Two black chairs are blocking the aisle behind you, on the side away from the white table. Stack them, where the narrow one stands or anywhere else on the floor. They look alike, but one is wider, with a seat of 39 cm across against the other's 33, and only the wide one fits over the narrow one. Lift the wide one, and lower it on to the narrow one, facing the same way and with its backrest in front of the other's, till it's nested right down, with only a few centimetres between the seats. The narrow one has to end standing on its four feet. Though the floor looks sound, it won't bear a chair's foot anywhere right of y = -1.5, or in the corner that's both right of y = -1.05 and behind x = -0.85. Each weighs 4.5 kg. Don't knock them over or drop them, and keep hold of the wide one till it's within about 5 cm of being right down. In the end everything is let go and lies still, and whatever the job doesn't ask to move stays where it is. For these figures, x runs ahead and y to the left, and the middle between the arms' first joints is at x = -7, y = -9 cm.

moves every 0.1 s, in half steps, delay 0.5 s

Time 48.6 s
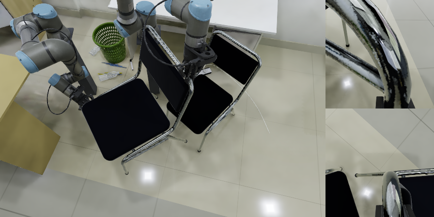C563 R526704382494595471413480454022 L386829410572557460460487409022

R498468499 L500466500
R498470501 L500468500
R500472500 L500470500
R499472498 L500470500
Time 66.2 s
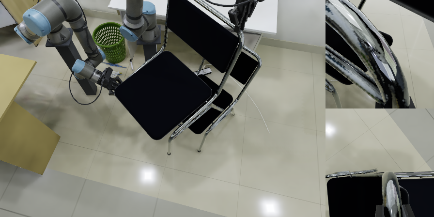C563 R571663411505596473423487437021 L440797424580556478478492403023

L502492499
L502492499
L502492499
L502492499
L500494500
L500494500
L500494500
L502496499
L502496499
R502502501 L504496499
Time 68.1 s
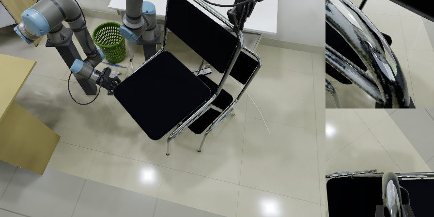C563 R570662411506596473423487437021 L439796423580556477478492403023

R515504514 L519500509
R517504514 L521500508
R517504516 L522502510498498499490
R517504516498500501490 L524502510
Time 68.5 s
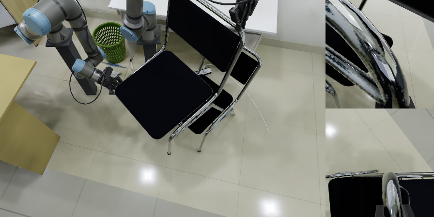C563 R573662413506596473423487437021 L441796424580556477478492403023

R517504516 L522502510
R517504516 L521502508
R507500510500498500490 L516500504
R509500510 L515502502499498498490
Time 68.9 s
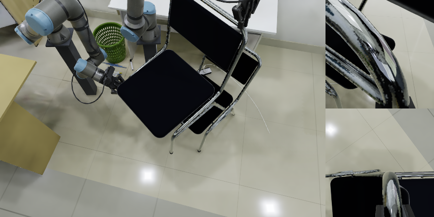C563 R575662415506596473424487436021 L444796426580555478479491403023

R509500510 L515502502
R511502509 L516502504
R510502507 L516500504
R510504505499500498490 L515502502500498500490
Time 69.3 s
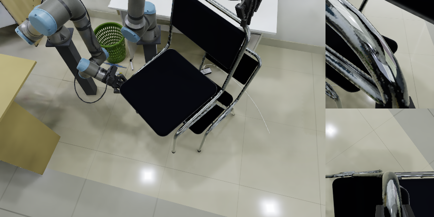C563 R579663418506596473424486436021 L448796427581555478480491403023

R512504507 L515502502
R510504505 L513502500
R506500507 L513500500
R507502504498498501490 L513500500
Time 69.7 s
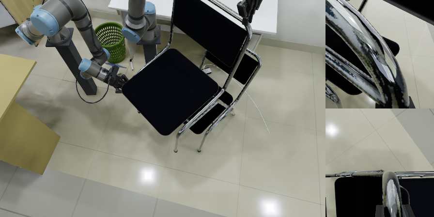C563 R580662420506596473425487435021 L450797428581554479481491402023

R507504504 L511502501499498498490
R507504502 L511502501
R503500503 L511500501
R505500503 L508498500
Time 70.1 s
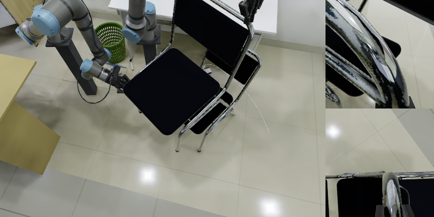C563 R582662421508596472425487435021 L452797428581554479481491402023

R505502503 L508498500
R504502501 L508500500
R506504500 L508500500
R506504500 L508500500
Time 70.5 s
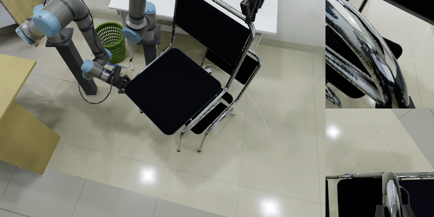C563 R584663422508596472426487434021 L454797428582554480482491402023

R505504503 L508500500
R504504501 L508500500
R504504501 L508502500
R504504501 L508500500500498500490
